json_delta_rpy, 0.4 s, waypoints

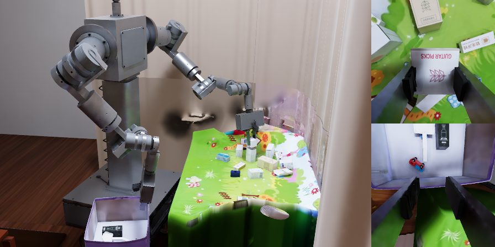R 323 -545 90, -26 10 -96, -38 90 20, 34. L 624 186 113, 16 -15 -98, -60 -80 2, 33. Camera 943 -1737 923, -32 88 -34, 94 34 0

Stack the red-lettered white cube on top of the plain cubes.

{"right": {"position": {"x": -0.1, "y": -0.1, "z": 0.0}}, "left": {"position": {"x": -0.4, "y": 0.3, "z": -10.5}, "grip": 0.30}}
